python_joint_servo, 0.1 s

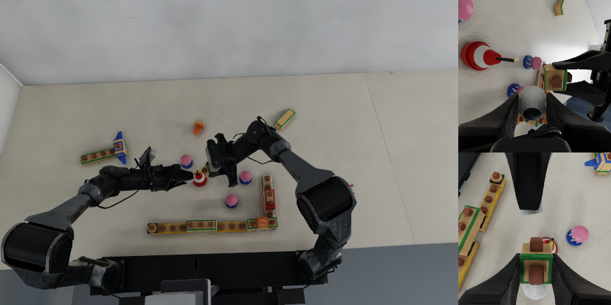R joints 26 104 -69 48 58 -104, 279 -16 153, -11 62 -78, 98 21 2, 31. L joints -16 89 -36 -83 46 39, 255 63 155, 19 -80 -57, 9 -56 82, 30. Camera -40 -48 1013, 40 -3 -92, -5 -100 1
right.servo_j([0.446, 1.815, -1.204, 0.831, 1.015, -1.808])
right.gripper.move(0.031)
left.servo_j([-0.287, 1.559, -0.633, -1.457, 0.807, 0.689])
left.gripper.move(0.030)

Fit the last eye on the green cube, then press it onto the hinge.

right.gripper.move(0.000)
left.servo_j([-0.310, 1.601, -0.655, -1.598, 0.888, 0.817])
left.gripper.move(0.000)
